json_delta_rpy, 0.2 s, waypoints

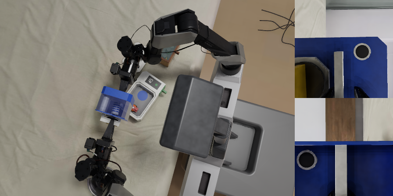R 375 -44 262, 1 100 0, 0 0 -100, 10. L 370 57 277, 0 -100 1, -1 1 100, 20. Camera 235 71 1062, 5 -17 -98, -96 -28 0

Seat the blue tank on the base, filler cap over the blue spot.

{"right": {"position": {"x": -0.7, "y": -11.1, "z": 1.7}, "rotation": {"roll": 0.3, "pitch": -0.3, "yaw": 0.6}, "grip": 0.00}, "left": {"position": {"x": 1.3, "y": 14.1, "z": -2.6}, "rotation": {"roll": 0.5, "pitch": 0.5, "yaw": 0.3}, "grip": 0.22}}
